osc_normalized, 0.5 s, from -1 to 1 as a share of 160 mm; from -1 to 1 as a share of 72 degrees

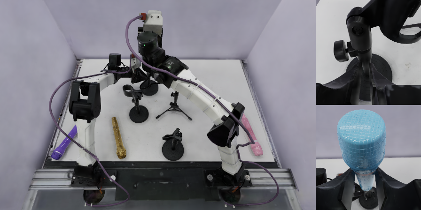R 459 45 416, 100 4 -7, 3 -100 -8, 33. L 525 81 114, 19 -95 -24, -98 -18 -4, 14. Camera -112 11 858, 52 0 -86, 0 -100 0

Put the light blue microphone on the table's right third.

[-0.002, -0.001, 0.018, 0.004, -0.005, 0.000, 1.00, 0.011, -0.005, 0.021, -0.004, -0.010, 0.002, 0.22]
